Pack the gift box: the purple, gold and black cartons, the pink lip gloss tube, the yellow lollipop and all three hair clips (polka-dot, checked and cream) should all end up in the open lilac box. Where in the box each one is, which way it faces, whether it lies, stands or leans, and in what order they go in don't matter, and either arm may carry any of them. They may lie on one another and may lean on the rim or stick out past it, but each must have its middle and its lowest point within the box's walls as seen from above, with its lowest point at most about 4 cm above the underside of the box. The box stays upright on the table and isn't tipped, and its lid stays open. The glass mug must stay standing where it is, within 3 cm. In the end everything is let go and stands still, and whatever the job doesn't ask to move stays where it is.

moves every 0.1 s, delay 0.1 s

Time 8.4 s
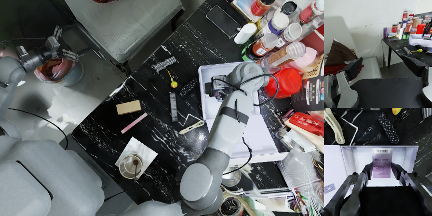C584 R552786297489599505491494599052e523688215 L427762348581528551553501415101e314771239

R501526501
R500522500
R499514501
R499509500
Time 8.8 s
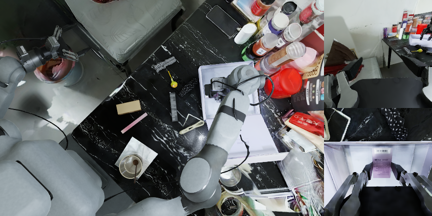C584 R553797297489599505492494599052e524693217 L427762348581528551553501415101e314771239

R499504501
hold
hold
hold
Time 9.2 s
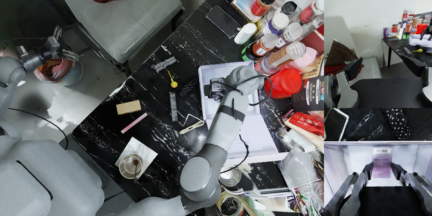C584 R553798297489599505491494599052e524694217 L427762348581528551553501415101e314771239

R500500501500499500515
R499500501500499500516
R499494500500500500513
R499489500
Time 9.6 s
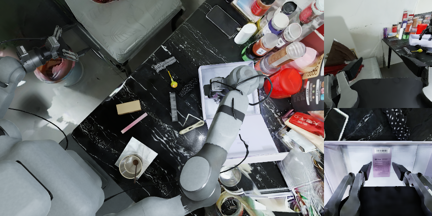C584 R552798297489599505491494599064e523694217 L427762348581528551553501415101e314771239

R496474500
R492463499
R476456497501499499500
R461458493
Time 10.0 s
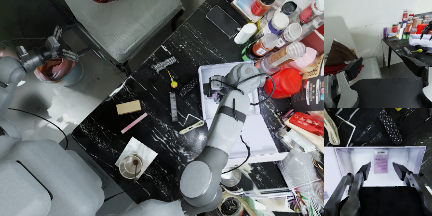C584 R550787297490599505492494599066e523687214 L427762348581528551553501415101e314771239

R444472491500497498500
R437485489499496497500
R432495486498495497500
R434498486499495496500
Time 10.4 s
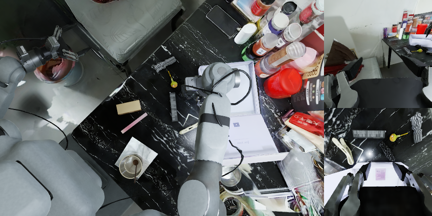C584 R528778294494600504490495599066e521673207 L427762348581528551553501415101e314771239

R435500485499495496500
R434499485498495496500
R433499486498495496500
R433499487499495496500
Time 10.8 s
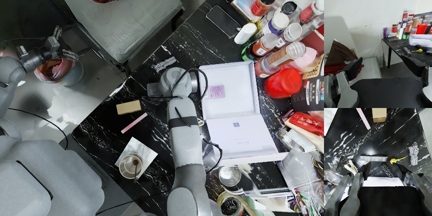C584 R503778288500600503486497599066e516664206 L427762348581528551553501415101e314771239

R436500486499496496500
R438501487499496497500e488497516
R444504489499496498500e493505517
R450508489499497499500
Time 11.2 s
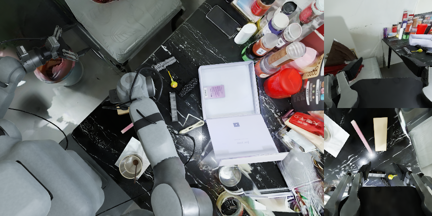C584 R478778284506600502482499598066e510660212 L427762348581528551553501415101e314771239

R463512491
R473515494499498499500
R485514496e502514512
R491511498e506515507
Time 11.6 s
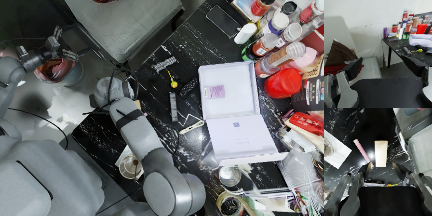C584 R465783282508600501480500598066e507662219 L427762348581528551553501415101e314771239

R496505499
hold
hold
hold
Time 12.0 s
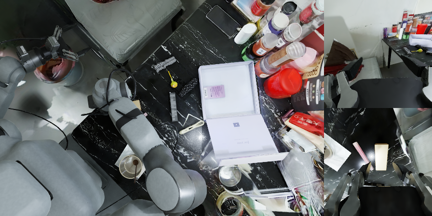C584 R463785281508600501479501598066e509665221 L427762348581528551553501415101e314771239

hold
R500506500
R500512500
R500519500
R499523500
R500521499e507518507
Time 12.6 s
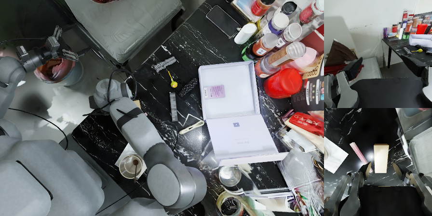C584 R463790282507600501479500598066e509668222 L427762348581528551553501415101e314771239

R500517499e508518504
R498511499
R499506500
R500503501
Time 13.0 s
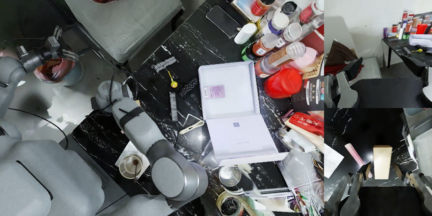C584 R463796281507600501479501598066e511674224 L427762348581528551553501415101e314771239

hold
hold
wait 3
R500500500500500500460
R500500500500500500460
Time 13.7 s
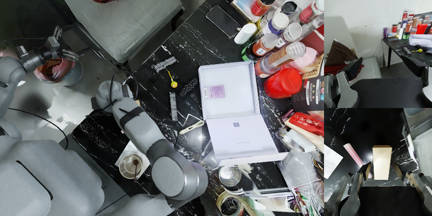C584 R463796281507600501479501598060e511674225 L427762348581528551553501415101e314771239

R500500500500500500462
R500500500500500500475
R500500500500500500475
R500500500500500500475
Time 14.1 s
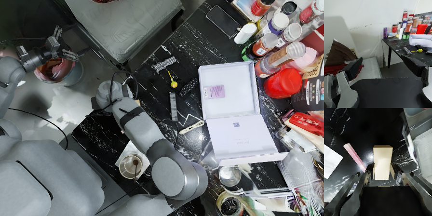C584 R463796281507600501479501598042e511674224 L427762348581528551553501415101e314771239

R507495502
R513490504
R533482512
R547477517
R559474522502502500490e517500475
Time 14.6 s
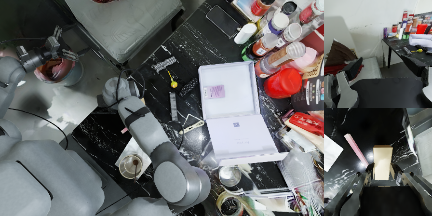C584 R471792284507600500478501597042e513672221 L427762348581528551553501415101e314771239

R561474523502503500490e517503477
R560475523502504501490
R561475523502504500490
R564475523503504500490
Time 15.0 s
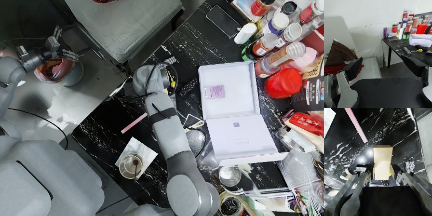C584 R495782292506600502480500598042e518672213 L427762348581528551553501415101e314771239

R563474523503504500490
R563475522502505500490
R563475522502505500490
R564478523502505500490e494502512
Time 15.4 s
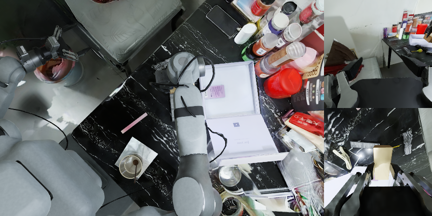C584 R520772301506600504484497599042e519674212 L427762348581528551553501415101e314771239

R564481523503504500490e492505519
R560501521502504499490
R554519518502505500490
R534537512500503500490
